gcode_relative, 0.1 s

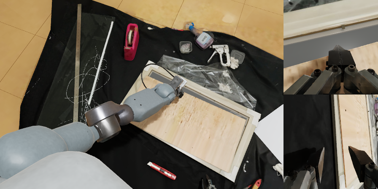R 346 -190 55, 68 51 -53, 57 8 81, 39. L 671 167 17, 61 -3 -80, -6 -100 -1, 0. Camera 111 -2 1187, 31 25 -92, 62 -78 0

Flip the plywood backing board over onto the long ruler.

T1 G91 G1 X0.0 Y0.0 Z0.0 A0.0 B0.0 C0.0 S40.0
